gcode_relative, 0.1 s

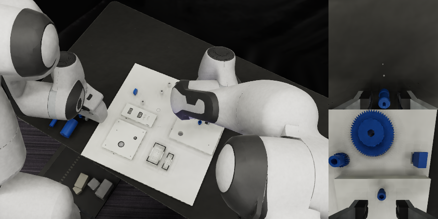R 490 48 61, -20 -2 -98, 11 -99 0, 32. L 313 405 16, -11 -1 -99, 11 -99 0, 29. Camera 37 -89 1035, 38 23 -89, 52 -86 0

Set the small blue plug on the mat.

T1 G91 G1 X-0.6 Y-0.2 Z-5.5 A0.0 B0.0 C0.0 S32.0
T2 G91 G1 X0.2 Y0.0 Z3.7 A0.0 B0.0 C0.0 S28.8
